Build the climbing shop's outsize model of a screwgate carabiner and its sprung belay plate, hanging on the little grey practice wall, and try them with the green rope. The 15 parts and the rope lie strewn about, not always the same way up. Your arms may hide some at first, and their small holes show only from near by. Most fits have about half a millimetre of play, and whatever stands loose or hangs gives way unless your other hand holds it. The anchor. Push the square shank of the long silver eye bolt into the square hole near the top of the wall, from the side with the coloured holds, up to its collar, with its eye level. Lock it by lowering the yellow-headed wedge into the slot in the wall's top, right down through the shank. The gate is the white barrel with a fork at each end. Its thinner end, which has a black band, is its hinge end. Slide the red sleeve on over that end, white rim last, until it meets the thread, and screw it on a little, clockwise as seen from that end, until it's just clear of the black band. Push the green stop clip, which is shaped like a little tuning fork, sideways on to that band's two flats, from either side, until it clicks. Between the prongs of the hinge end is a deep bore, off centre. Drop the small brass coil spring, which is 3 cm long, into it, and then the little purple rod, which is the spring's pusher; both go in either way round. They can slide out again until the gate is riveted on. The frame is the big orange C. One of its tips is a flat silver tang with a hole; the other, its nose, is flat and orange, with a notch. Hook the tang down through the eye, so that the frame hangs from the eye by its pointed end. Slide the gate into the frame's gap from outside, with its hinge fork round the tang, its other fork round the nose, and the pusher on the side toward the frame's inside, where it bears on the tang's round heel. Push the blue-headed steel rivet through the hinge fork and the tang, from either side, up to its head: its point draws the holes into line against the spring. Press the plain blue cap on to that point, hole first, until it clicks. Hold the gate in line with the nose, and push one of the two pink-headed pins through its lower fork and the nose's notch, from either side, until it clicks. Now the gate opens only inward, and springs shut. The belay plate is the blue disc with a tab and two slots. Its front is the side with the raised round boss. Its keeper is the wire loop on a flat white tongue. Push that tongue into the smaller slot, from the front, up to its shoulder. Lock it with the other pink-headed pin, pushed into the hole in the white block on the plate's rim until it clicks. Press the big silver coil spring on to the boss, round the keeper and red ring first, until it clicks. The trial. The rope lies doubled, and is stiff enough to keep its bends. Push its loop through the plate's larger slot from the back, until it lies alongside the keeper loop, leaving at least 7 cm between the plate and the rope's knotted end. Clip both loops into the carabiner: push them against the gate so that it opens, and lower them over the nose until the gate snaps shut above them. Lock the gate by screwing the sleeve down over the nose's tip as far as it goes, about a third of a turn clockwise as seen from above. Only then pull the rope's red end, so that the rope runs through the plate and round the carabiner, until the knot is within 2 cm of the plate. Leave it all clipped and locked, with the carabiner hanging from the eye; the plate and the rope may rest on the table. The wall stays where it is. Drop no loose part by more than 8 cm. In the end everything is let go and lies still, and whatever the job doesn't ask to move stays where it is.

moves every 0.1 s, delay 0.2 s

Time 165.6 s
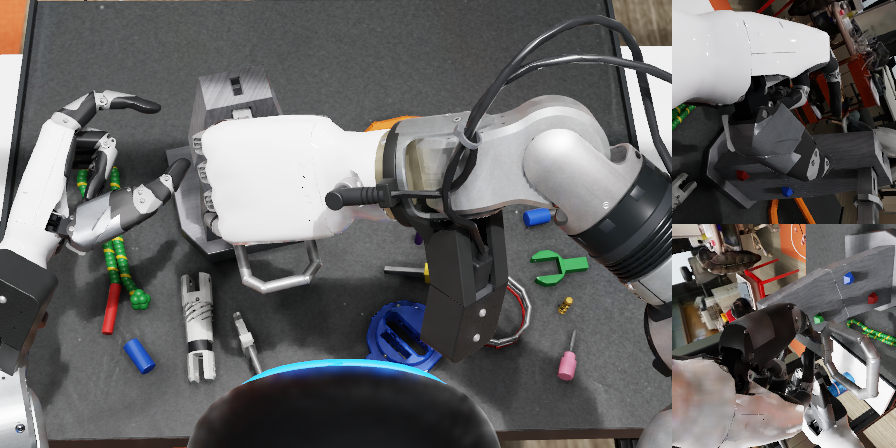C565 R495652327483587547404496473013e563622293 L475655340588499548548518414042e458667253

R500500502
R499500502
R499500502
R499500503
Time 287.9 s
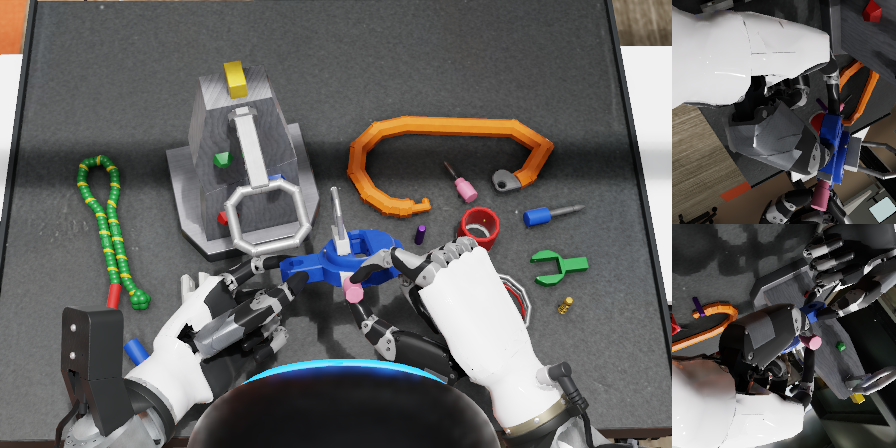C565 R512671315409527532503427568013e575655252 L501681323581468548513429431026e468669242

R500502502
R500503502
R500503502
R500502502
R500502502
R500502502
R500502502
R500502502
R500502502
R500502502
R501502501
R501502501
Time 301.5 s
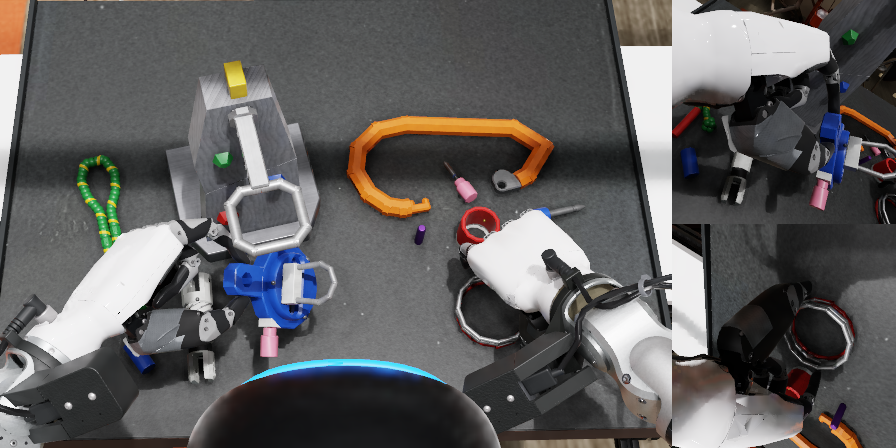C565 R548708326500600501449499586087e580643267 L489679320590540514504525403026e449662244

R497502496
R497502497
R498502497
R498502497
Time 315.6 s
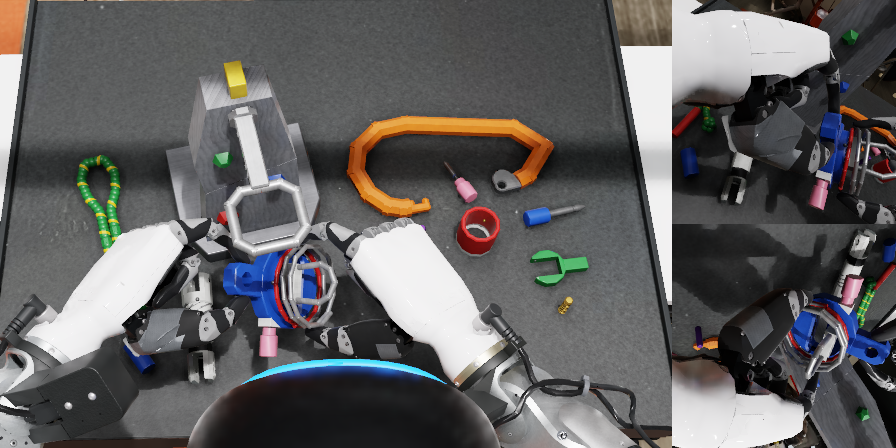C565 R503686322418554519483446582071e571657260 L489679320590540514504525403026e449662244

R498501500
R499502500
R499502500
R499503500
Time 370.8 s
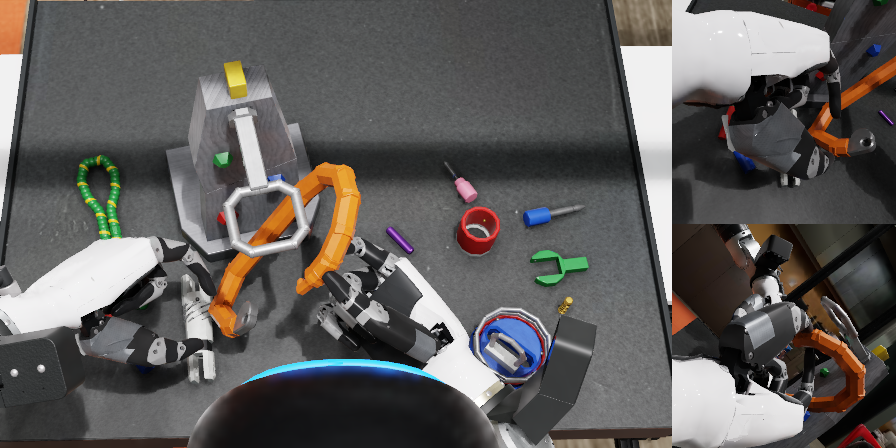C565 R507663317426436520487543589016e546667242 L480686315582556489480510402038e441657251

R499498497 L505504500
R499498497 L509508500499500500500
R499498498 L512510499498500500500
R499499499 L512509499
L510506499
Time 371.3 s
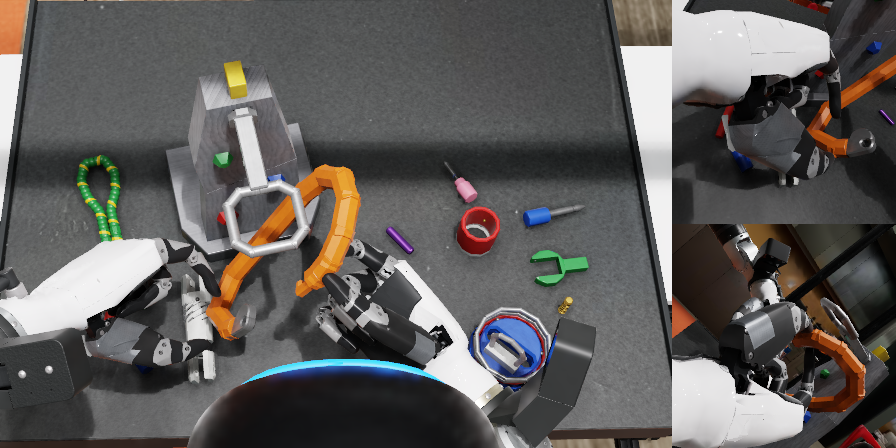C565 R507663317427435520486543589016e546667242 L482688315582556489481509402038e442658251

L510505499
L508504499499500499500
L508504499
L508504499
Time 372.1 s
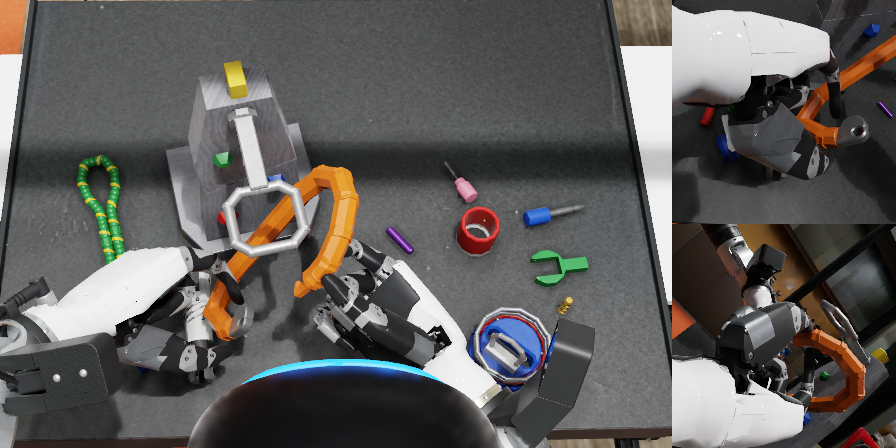C565 R507663317427434520485543589016e546667242 L486691315583555489482508402038e444659250

L503501499
L503500499
L503500499
L503500499
L503500499
L502500499
L503500499
L503500499
L503500499
L502500499
L502500499
L502500499
L502500499
L502501499
L502500499
L502500499
L502500499
L502500499
L502500499
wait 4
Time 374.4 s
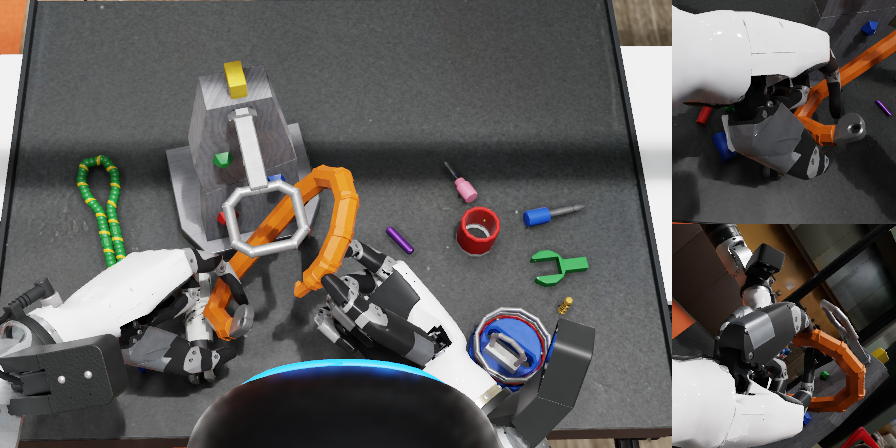C565 R507663317427434520485543589016e546667242 L487691315583555488481507402038e444660250

hold
L499499499500500501500
L498498497500499502500
L498499498
L497499500
L497500502
L497500502
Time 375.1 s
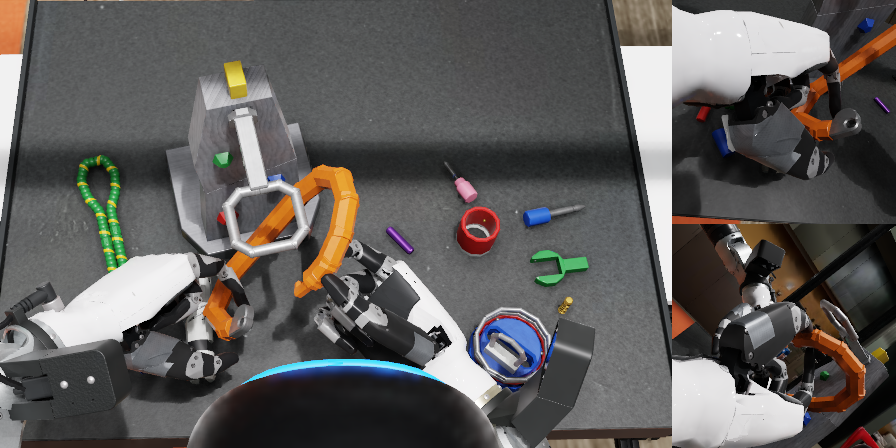C565 R507663317427434520485543589016e546667242 L487691314582556488481507402038e444660249

L497500501
L497500501
L497500502
L497501502
L497501501
L497501501
L497501501
L497501501
L497501501
L498501501
L498501501
hold
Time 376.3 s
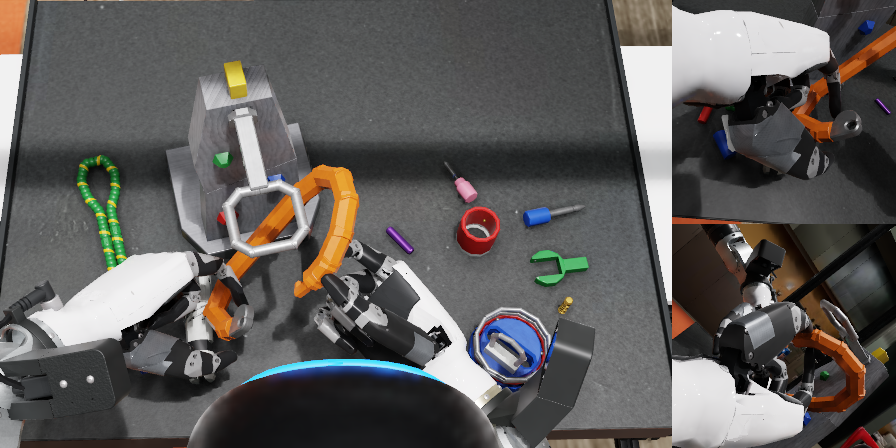C565 R507663317427434520485543589016e546667242 L487691314582556489482507402038e444659249

hold
hold
L498501501
L498500501
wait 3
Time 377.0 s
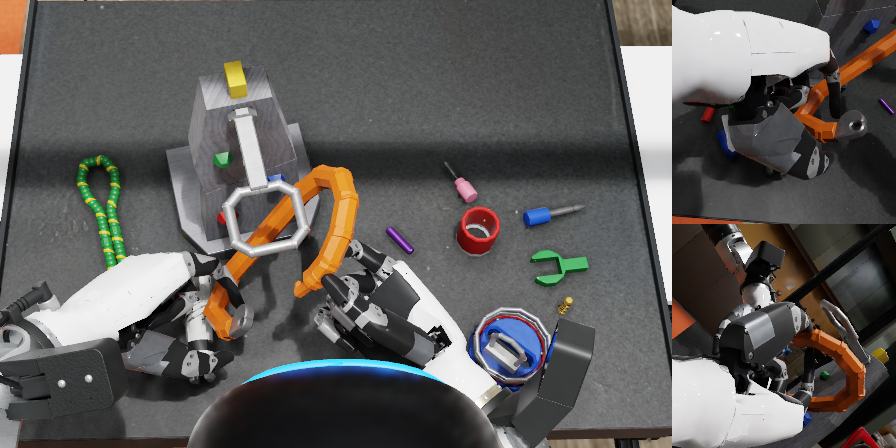C565 R507663317427434520485543589016e546667242 L486691314582557489482507402038e444659249

hold
L501499500501500500463
L500499500501500500463
L500499500501500500489
L501500500500500500489
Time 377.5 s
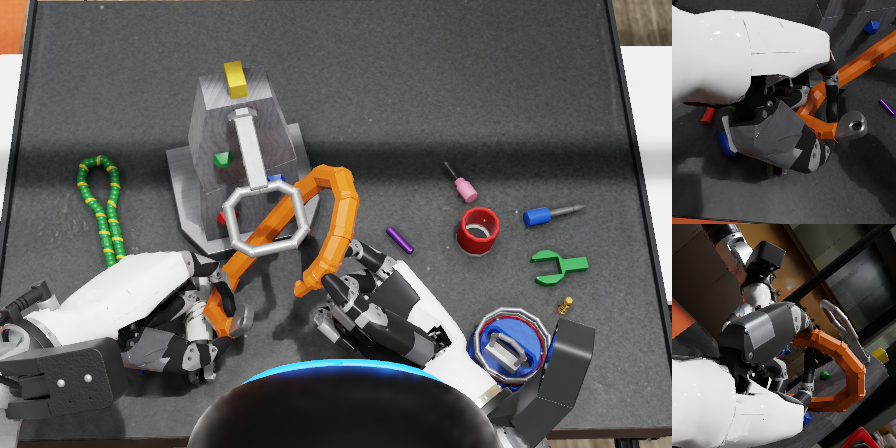C565 R507663317427434520485543589016e546667242 L486691314582557490482507402016e444659249

L501500500500500500489
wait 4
R500500500500500500526
R500500500500500500526
R500500500500500500516
L501498500
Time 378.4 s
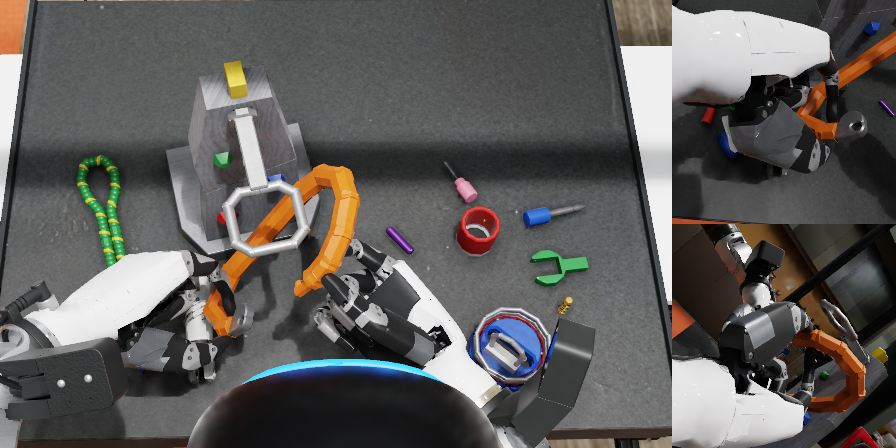C565 R506663316428434519485542589029e546667242 L486691314581557490483507402016e444659249

L501498500
hold
hold
hold
hold
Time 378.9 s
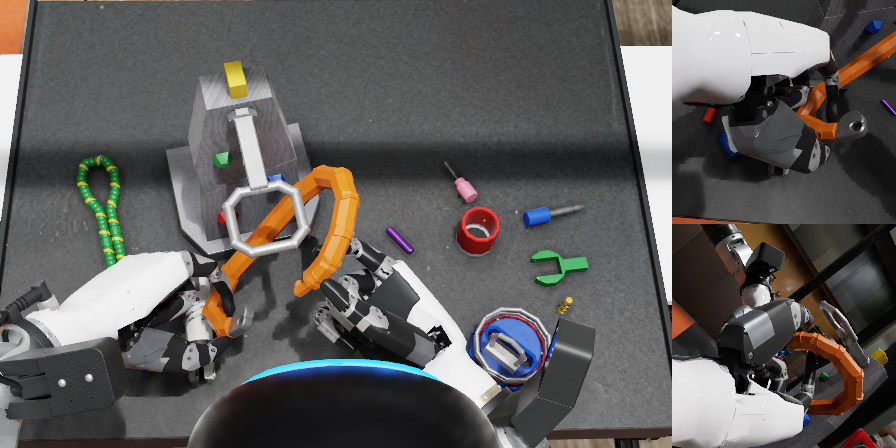C565 R507663316427434519485543589030e546667242 L486691314581557490483507402016e444659249

hold
hold
hold
hold
hold
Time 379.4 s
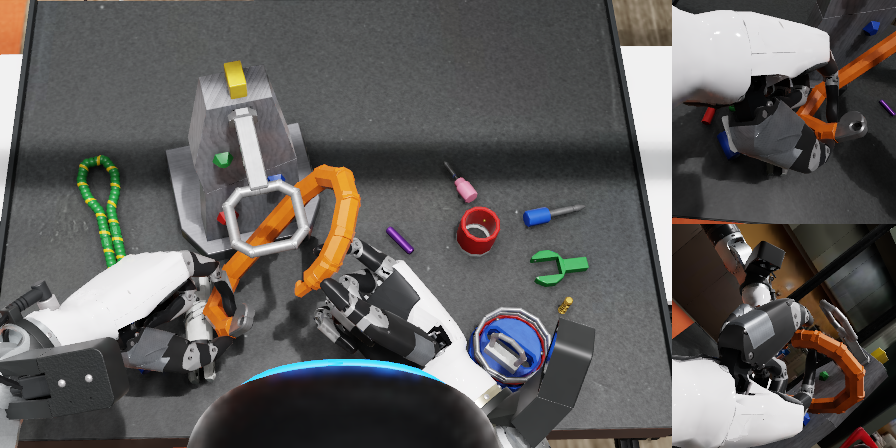C565 R507663317427434520485543589030e546667242 L486691314582557489482507402016e444659249

R507507498
R515514495
R521512497500501496500
R524506501500503492500
R523497506500504486507
R523493510500505481507
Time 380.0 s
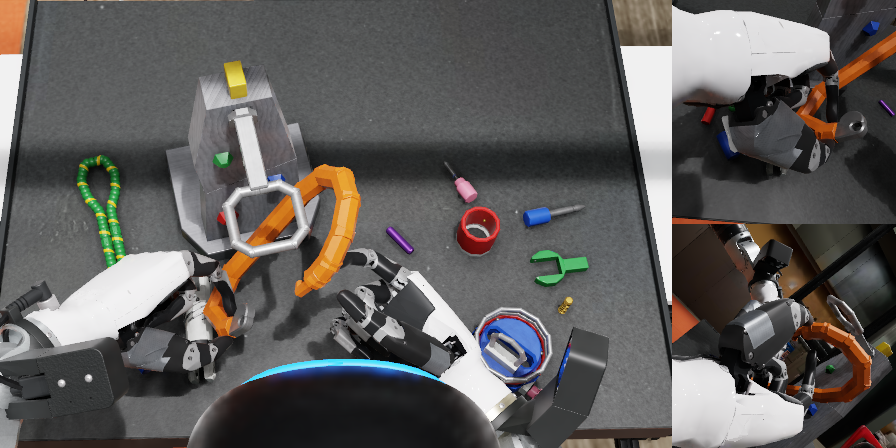C565 R512667316425437520487543589030e549667242 L486691314582557489482507402016e444659249

R522493512500505478507
R522496512499505478505
R522500512499506477507
R523502513499506477506
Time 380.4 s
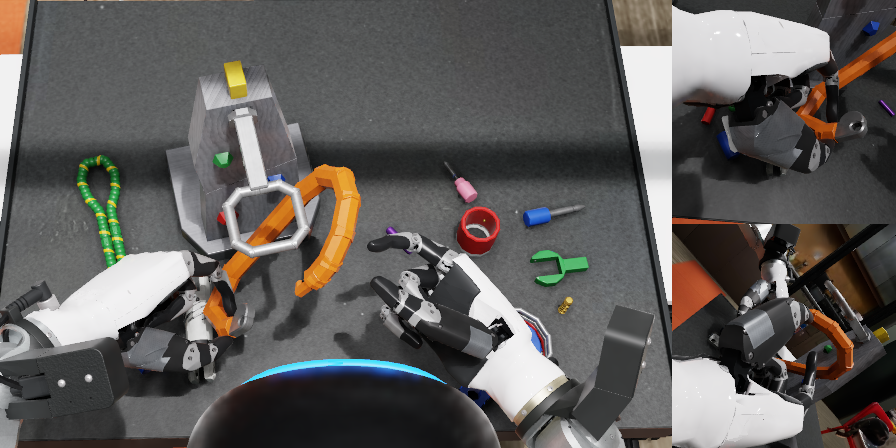C565 R518665319413456524502545589036e556665241 L486691314582557489482507402016e444659249

R524504514500506476507 L502499496502502507490
R525506514500506476506 L503498491505504513490
R526508514500507476507 L504500491506506519490
R526509515500507476506 L504502493506506520490
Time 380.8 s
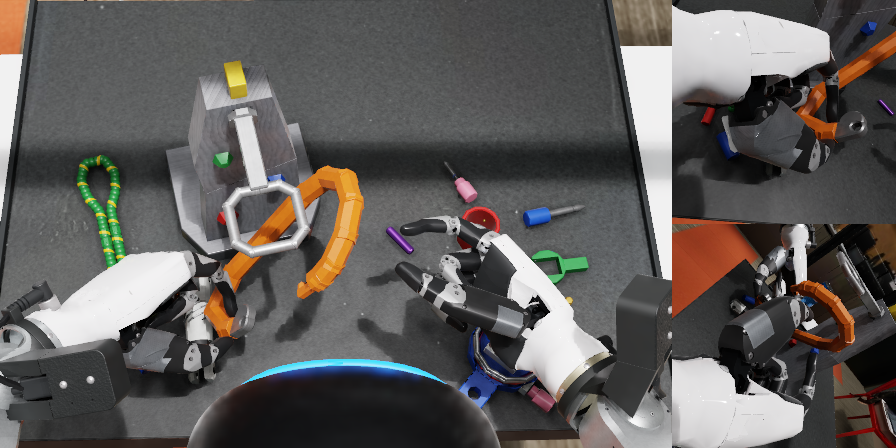C565 R524666323406481528518543588041e563663243 L487690313578561489480508402016e443659248

R526511515500507476507 L503505495506505520490
R527513515500507475505 L503507496507505521490
R528516515500507475506 L503509498507505521490
R527517515500506475506 L502510499506505521490
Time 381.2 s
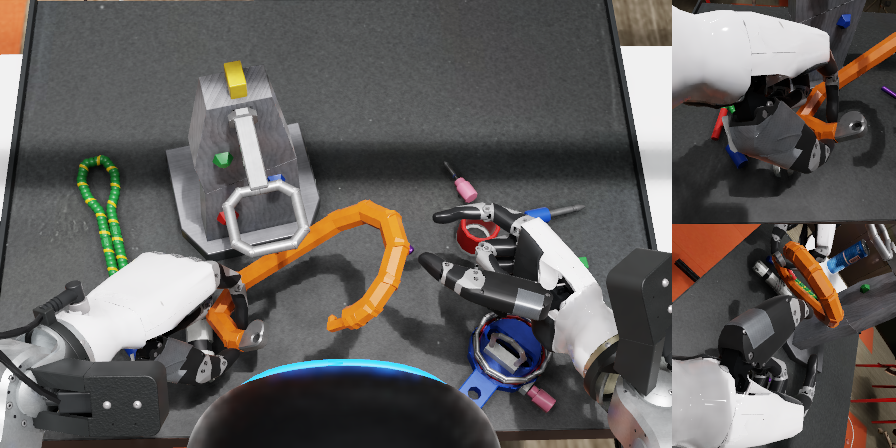C565 R531671327406506534533538586045e567660245 L489690311562578489470510405016e442658248

R528520515501507475505 L502512501506505521490
R529522515501507475500 L502513502506505521490
R530525515500507475500 L502515504507505521490
R531526516500507474500 L501515505507505520490
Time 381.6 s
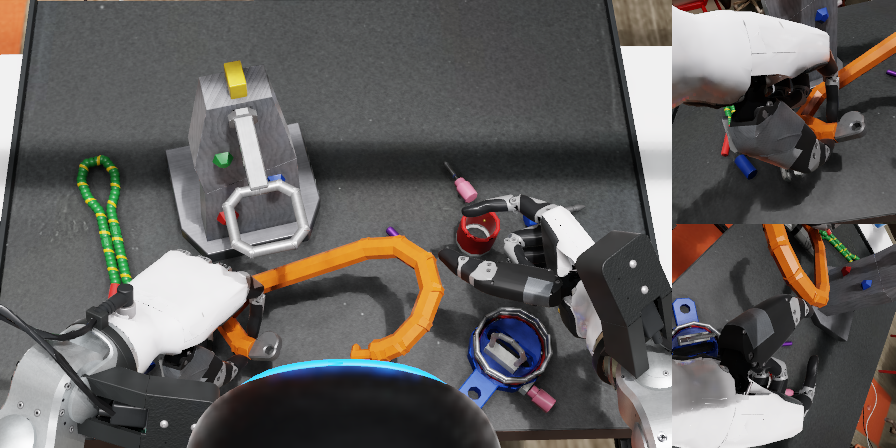C565 R536678331412530538546527585048e570659249 L490693310541591491461509408016e443659250

R531528515500507475500 L501516506507505520490
R530527514500507477500 L501515507506504518490
R526520512501506481500 L500514506505502515490
R522515510502505485500 L498513506503501512490
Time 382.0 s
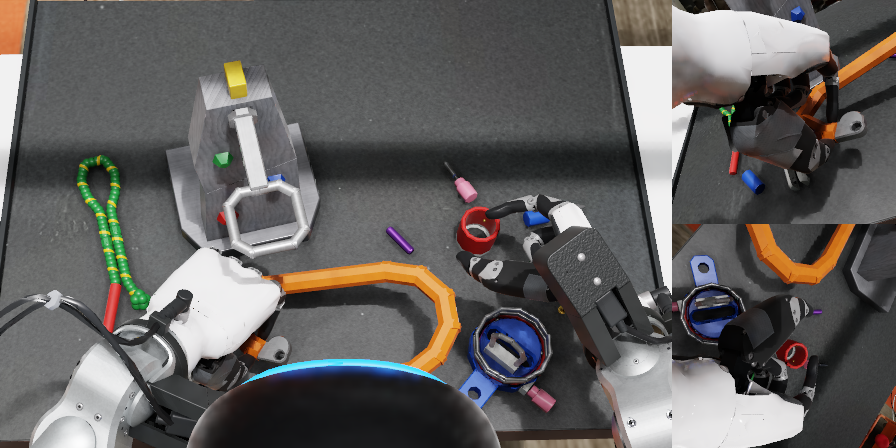C565 R542688334425552541555515582048e571658251 L492697312521598496452507413016e445660254

R520512509502504488500 L498510506503501510490
R518510509502504490500 L498508507503501508490
R517507509502504491500 L498507506503500507490
R515505508502503492500 L498506506503500506490
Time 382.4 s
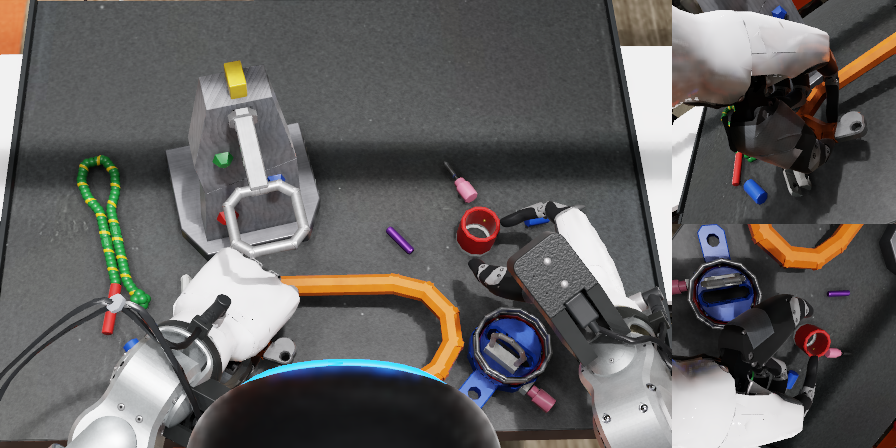C565 R546694336433561543559509580048e570658253 L493701313510600498448503414016e448661257

R515503508502503492500 L498505505502500505490
R515502508502503493500 L498504505502500505490
R514502508503503493500 L498504506503500504490
R515502508503503493500 L498504506503500505490
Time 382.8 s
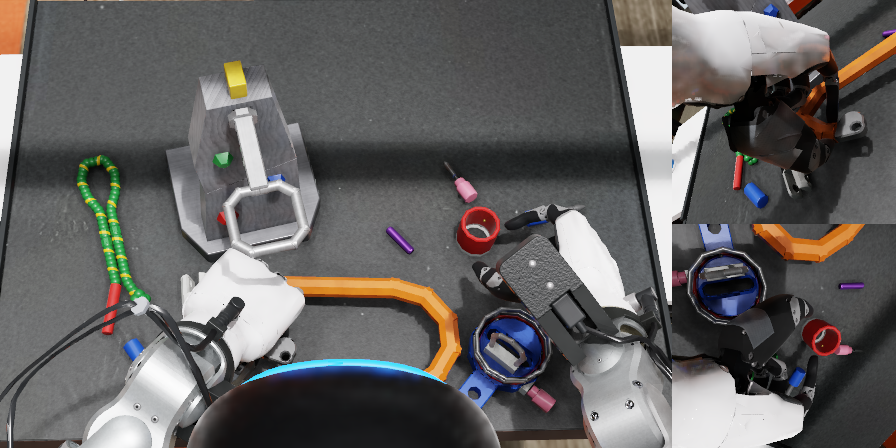C565 R547698337437565543560505580048e569659254 L493702314505600499447502415016e449662258

R513499508503502494500 L499502505502500503490
R512496507502502496500 L499501504502499502490
R511495506502502497500 L499500503
R511494506502502497500 L499500503
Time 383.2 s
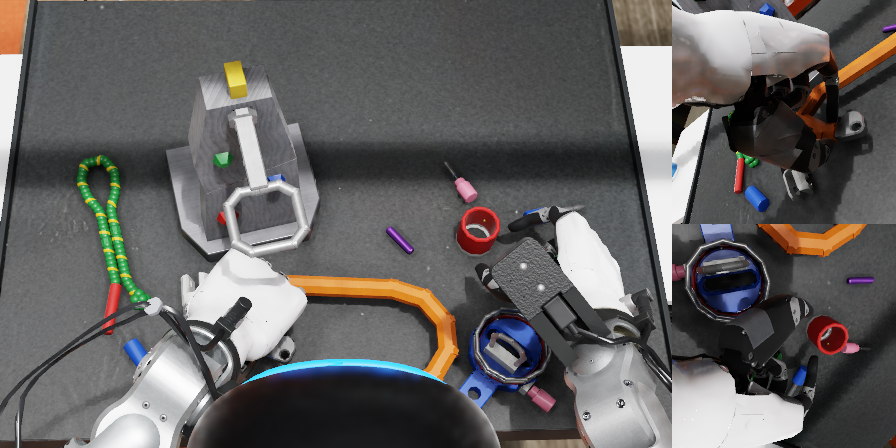C565 R548700337440567544561503579048e569659255 L493703315502600500446501416016e449662259

R511494506502502497500 L498500503
R511494506502502497500 L498500503
R511494506503502497500 L499500503
R511494506503502497500 L499500503
R510495505502502497500 L499500503
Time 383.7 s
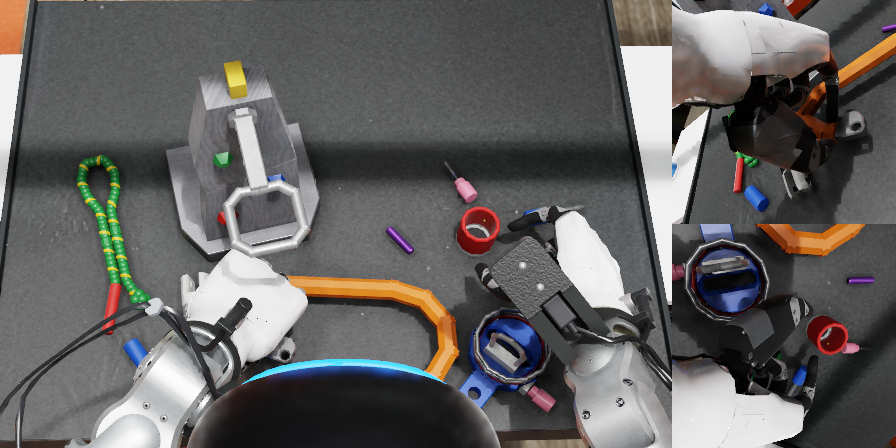C565 R548700337440567544561503579048e569659255 L493704314502600500447501416016e449662259

R510496505502502498500 L498500503
R509496504502502498500 L498500503
R509495505502502498500 L499500503
R508495504502502498500 L499500503
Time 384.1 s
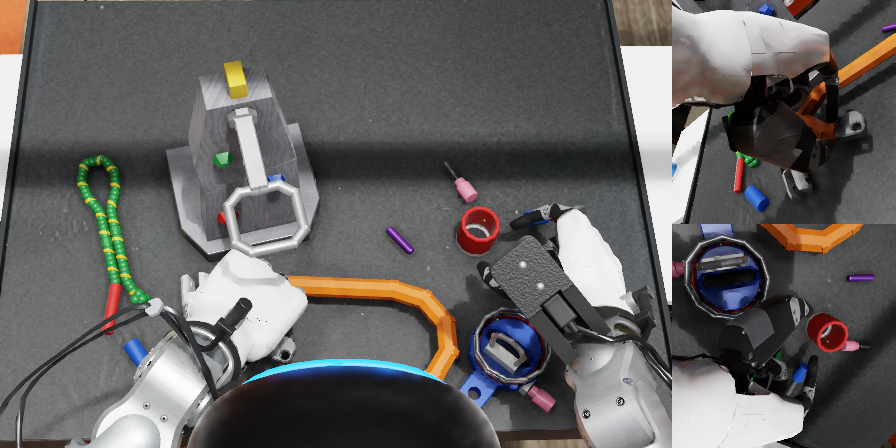C565 R549700338440567544561502579048e569659255 L493704314502600500447501415016e449662259

R508495504502502498500 L499500503
R508495504502502498500 L498500503
R508495504502502498500 L498500503
R508495504502502498500 L499500503
R508494505502502498500 L499500503
R507495504 L499500503
R507495504502501498500 L498500503
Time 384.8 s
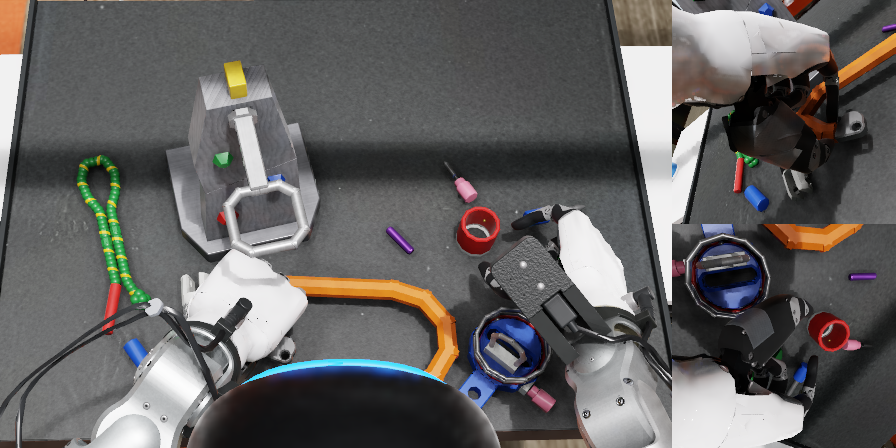C565 R549700338441567544561502579048e569659255 L493704314502600500447501415016e449662259

R507494505503501499500 L498500503
R507494505502501499500 L499500503
R508495504 L499500503
R509496503 L499500503
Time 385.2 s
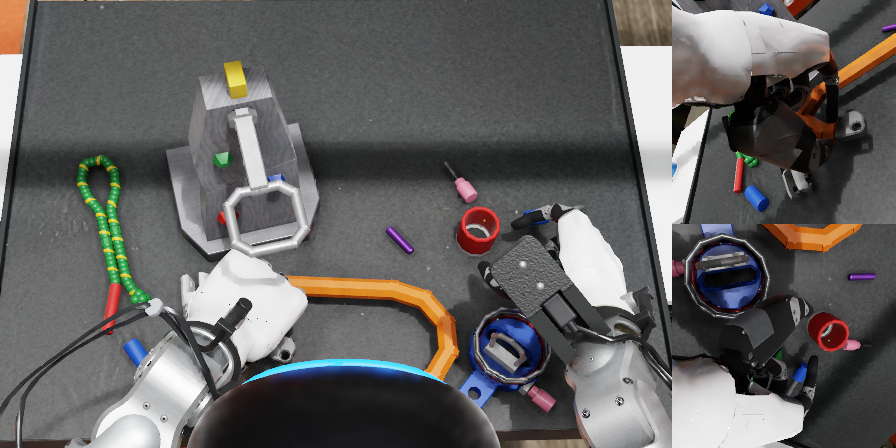C565 R549699338441567544561502579048e569659255 L493704314502600500447501415016e449662259

R509496504502502498500 L498500503
R509496504502502498500 L498500503
R509496504502502498500 L498505504502498502490
R508496503502502498500 L498508505503498502490
R508496503501502498500 L497511505503498502490
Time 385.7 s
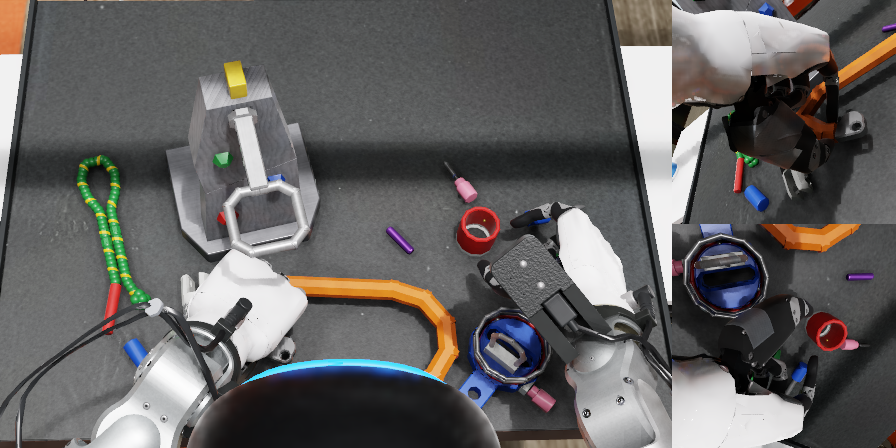C565 R549699338440567544561502579048e569659255 L492704315502600500447501415016e450662258

R507497503 L498508505503498501490
R506497502 L498507504502498501490
R505496503 L498507504502498502490
R505496503 L498507503502499502490
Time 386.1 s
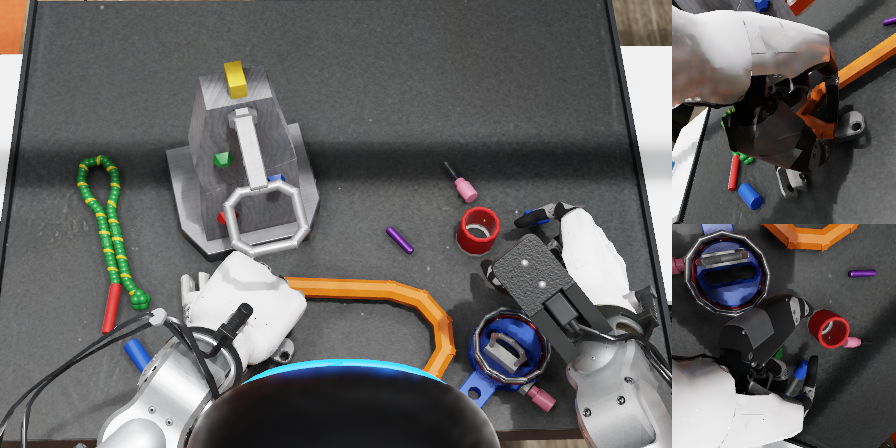C565 R549699338441567545562502578048e569659255 L492707315502600502448502415016e450662258

R505496503 L498506503502499502490
R505496503 L498506503
R505496503 L499504503
R504497502 L499502503
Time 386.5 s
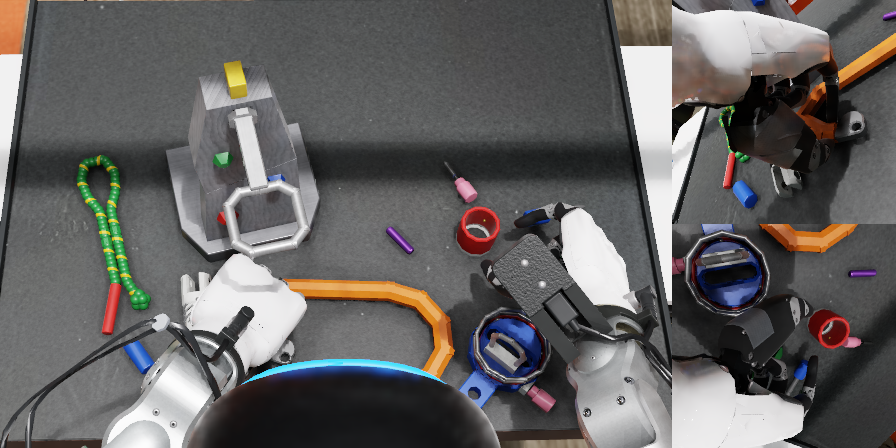C565 R550699338442567545562502578048e569659255 L492709316501600502448502414016e451663258

R502498502 L499501502
R501498501 L499501502
L498501502
L498501502
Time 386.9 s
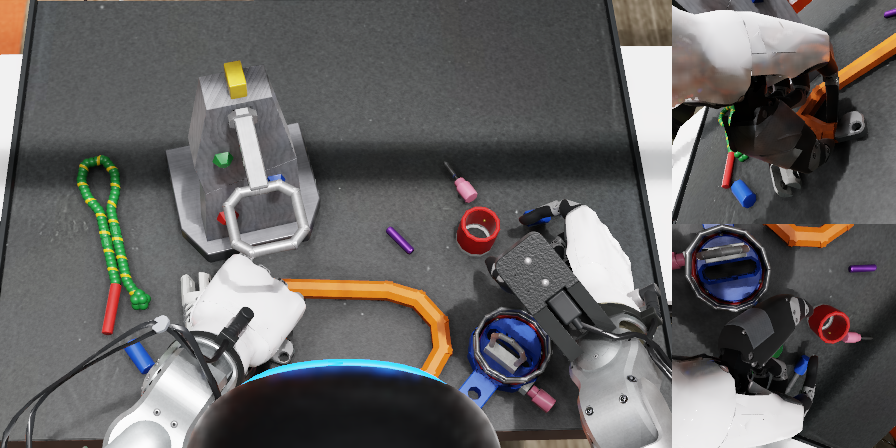C565 R551698339442567546563500578048e569659255 L492709316502600502448503414016e451663258

L499501502
hold
L499501502
L498501502
L498501501
L498501501
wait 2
L499501501501500501524
L499501501501500501524
L499501500501500501515
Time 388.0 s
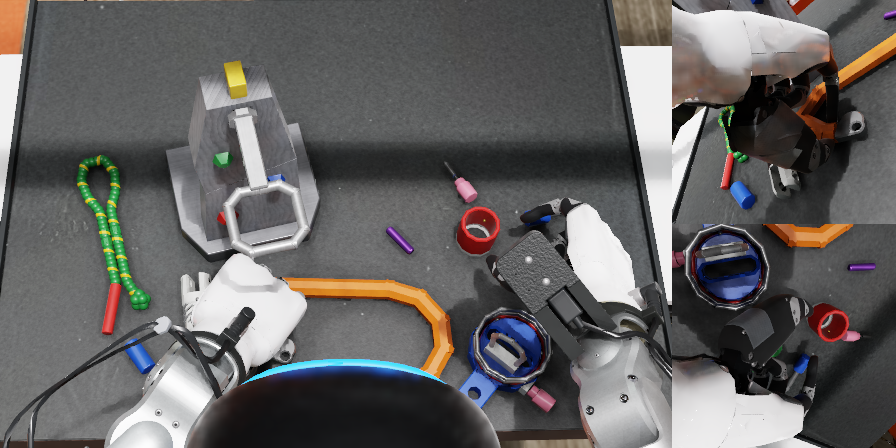C565 R551698339442567546563500578048e569659255 L492709316502600503448503414016e451663258

L499501500500499501505
hold
hold
L498501500
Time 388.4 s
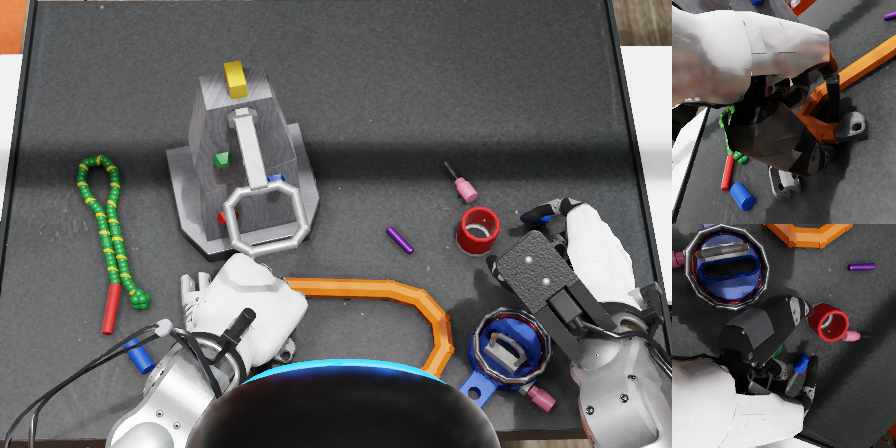C565 R551698339442567546563500578048e569659255 L492709316501600504449504414028e451663258

hold
hold
hold
hold
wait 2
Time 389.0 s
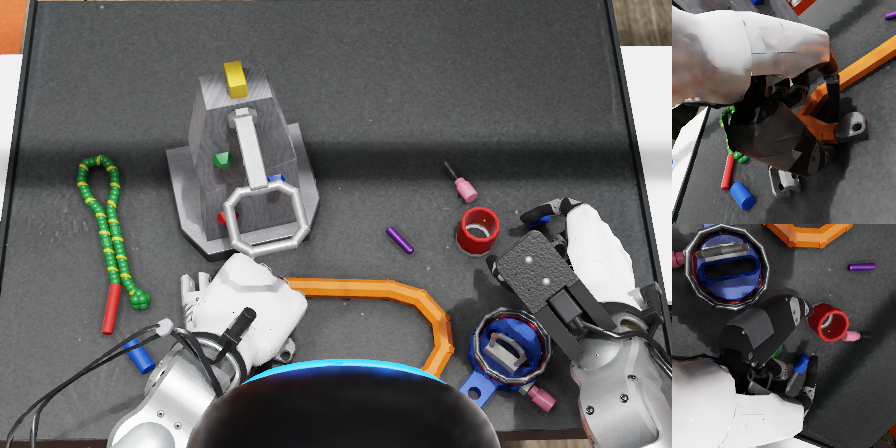C565 R551698339442567546563500578048e569659255 L492709316501600504449504414028e451663258

hold
L500490499
L500479499
L499472498503504501500
L497472499505508501500
L494478498507514503506
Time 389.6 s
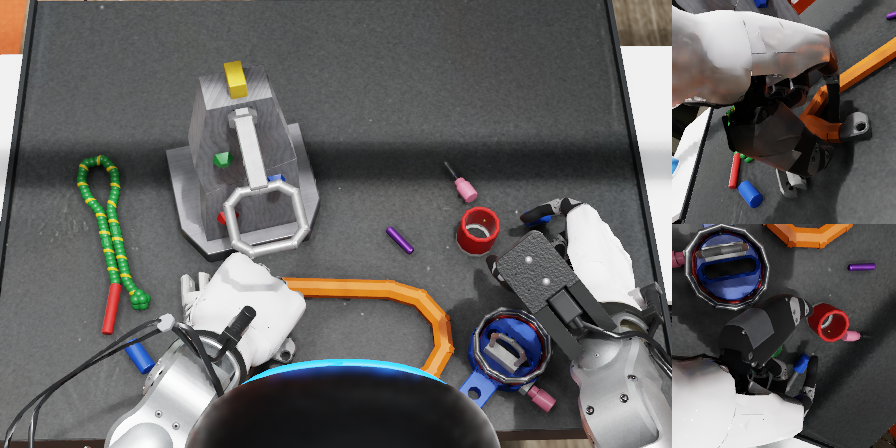C565 R551698339442567546563500578049e569659255 L492705316499600504448503414028e449662258

L494483497507517504506
L494487498509519505505
L494489500509520504500
L493492502509520504505
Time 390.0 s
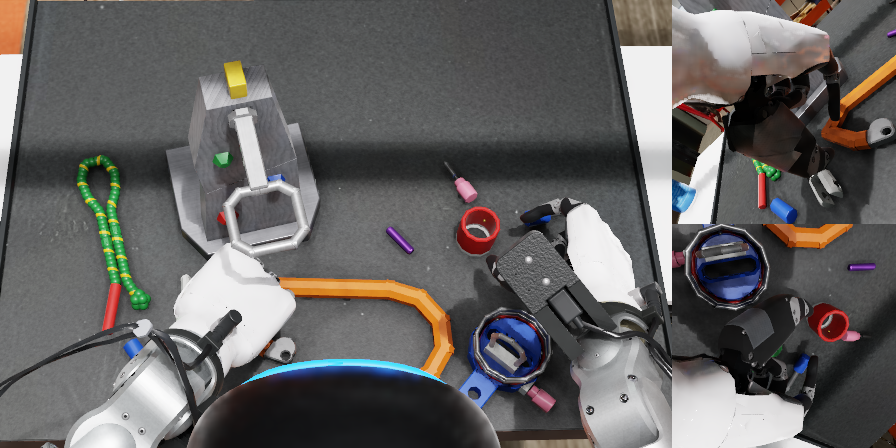C565 R551698339442567546563500578049e569659255 L488699315494599513434506425031e443657257

L493493504509520504505
L493495505508520505506
L490498507508519506505
L489499510509519506505
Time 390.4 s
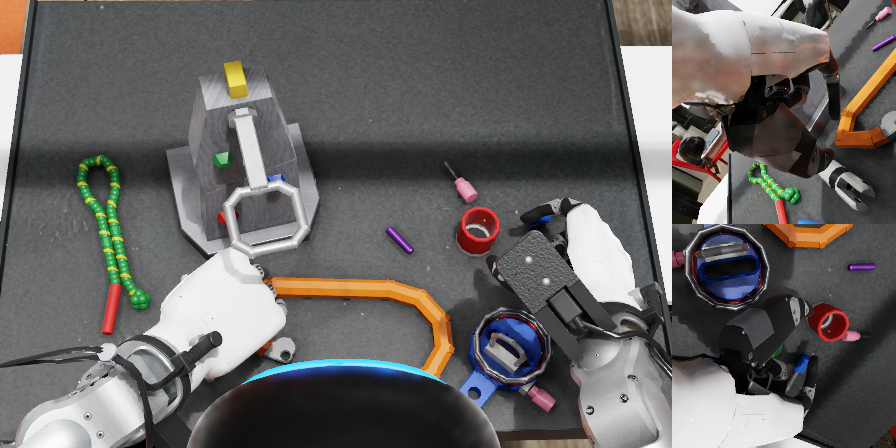C565 R551698339442567546563500578049e569659255 L485697316492596525417508445033e437651257

L488501512509519506500
L488503513509519506500
L488505512508517506500
L489504510505512504500
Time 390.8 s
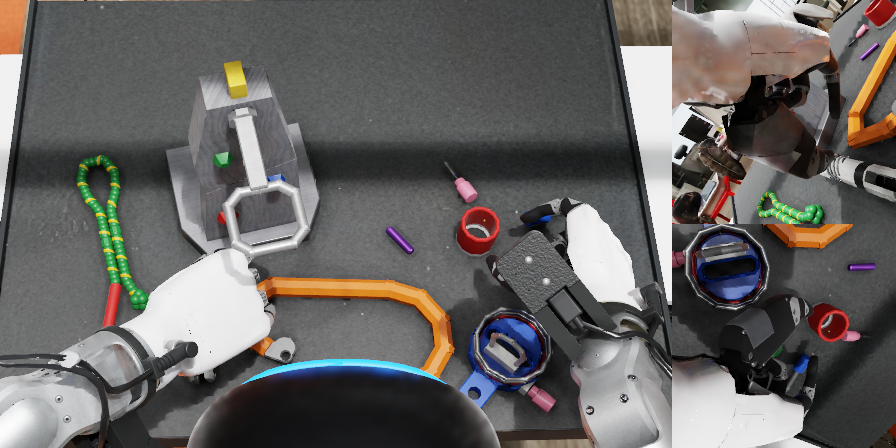C565 R551698339442567546563500578049e569659255 L482697319493593537406506467034e434646259

L491504509504508503500
L492503509503506503500
L492503509503505503500
L493502509503505502500
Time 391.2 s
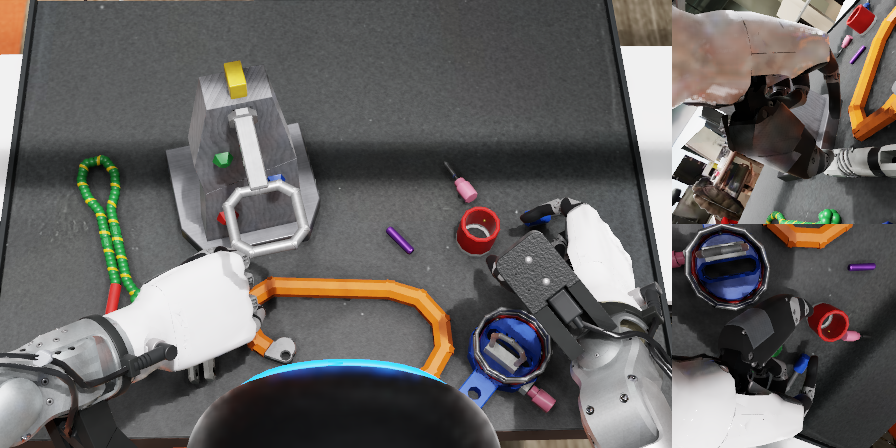C565 R551698339442567546563500578049e569659255 L480699321495590543402504479034e434644261

L493502509503505502500
L493502509503505502500
L494501507502503501500
L495500505
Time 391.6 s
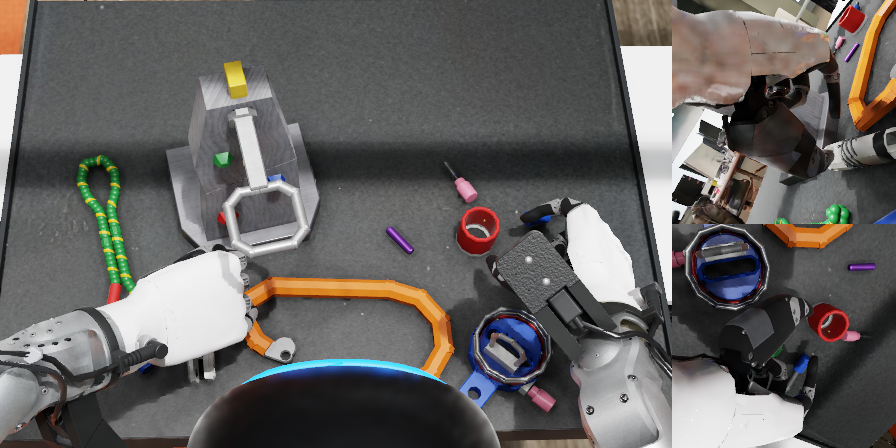C565 R551698339442567546563500578049e569659255 L479701324495588547401501488035e434644262

L497498504
L498497504
L498496504
L497496504
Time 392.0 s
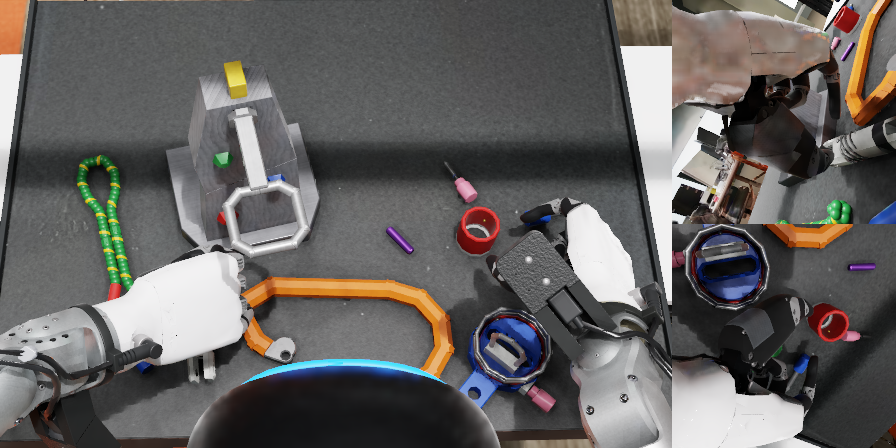C565 R551698339442567546563500578049e569659255 L478701324496588547401500490035e434644263

L497496504
L497496504
L497496504
L497496504
L498496504
L499498503
L499499502
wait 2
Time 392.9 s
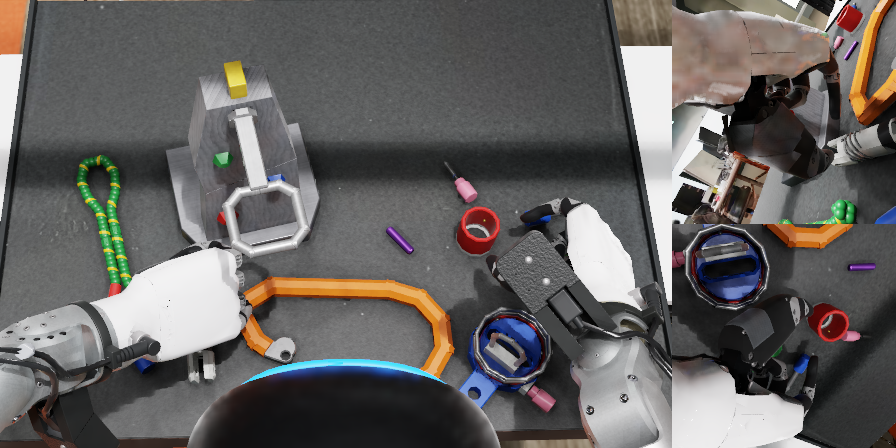C565 R551698339442567546563500578049e569659255 L478701325495588548401501489035e434644263

hold
R495505504 L499505504
R491509508 L499510507502500500500
R492510507 L498511506
R492511505501500500500 L497511505
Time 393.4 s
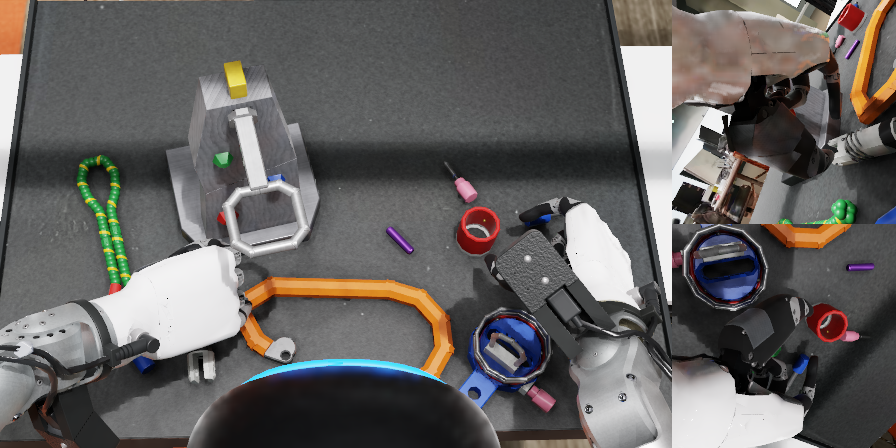C565 R550699339442567546563500578049e569659256 L478701325496588548401502489035e435645263

R492509505 L498510505
R492507505 L499508504
R493506505 L499507503
R493506505 L499506503
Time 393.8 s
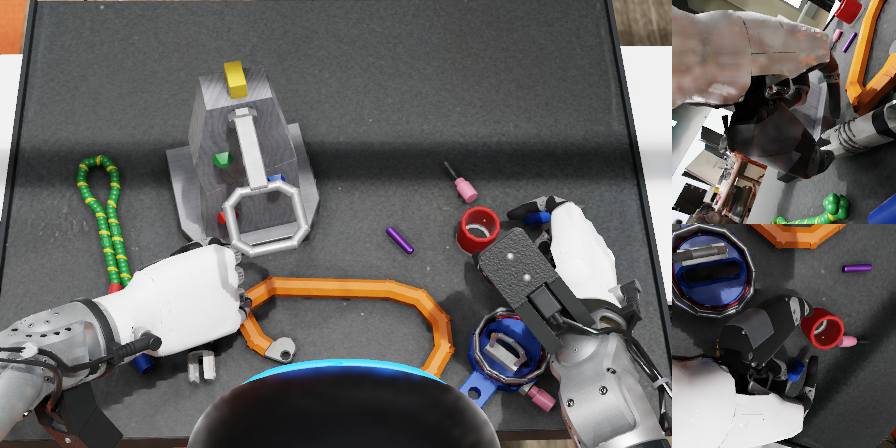C565 R548702342443567547564500577049e566660258 L477705327496587549401502489035e436647265

R492506504 L500506503e502498506
R492506504 L499504502e500496506
R491506504 L500504500
R492505504 L500503498
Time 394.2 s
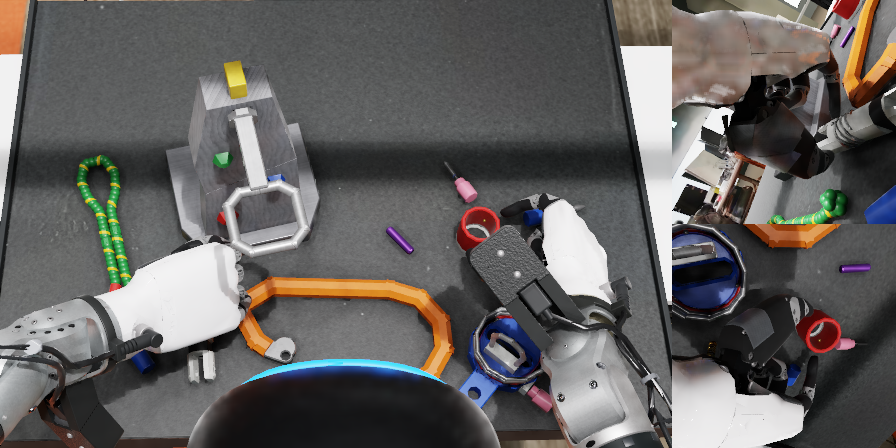C565 R547704343443567548564500577049e564661259 L477706329495587550401501490035e437647266

R494503502
R495501501
R495500501
R495500501
